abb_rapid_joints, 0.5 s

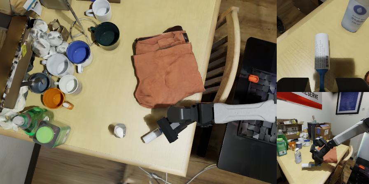R joints 16 119 77 -13 -19 -24, 448 166 44, 43 47 -77, 72 -69 -1, 8. Camera 577 186 1150, 3 -11 -99, -97 -25 0
MoveAbsJ [15.7,119.0,77.1,-12.8,-19.2,-24.3], vmax, fine, tool0;
g_MoveTo 7.9;

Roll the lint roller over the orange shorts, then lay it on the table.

MoveAbsJ [16.8,121.1,74.8,-8.4,-17.4,-22.2], vmax, fine, tool0;
g_MoveTo 0.0;
